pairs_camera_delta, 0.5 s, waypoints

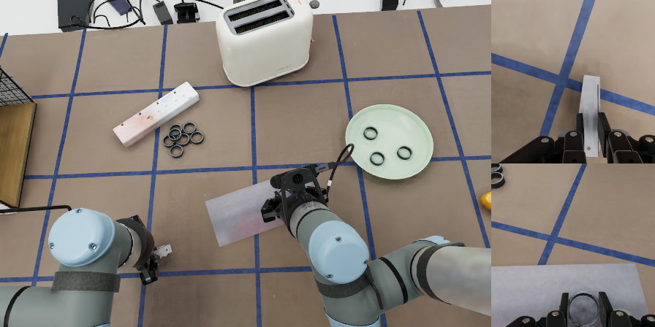R 85 66 818, -14 -19 97, 95 -30 8, 31. L -193 187 781, 5 35 94, -37 -87 34, 17. Camera 813, -6 -42 -90

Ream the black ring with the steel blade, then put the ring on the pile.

R: position x=-8 y=-3 z=-11 rotation rx=-4.7 ry=+1.6 rz=+1.2 grip=-31 | L: position x=+88 y=-18 z=-21 rotation rx=+17.4 ry=+8.5 rz=+42.6 grip=-17
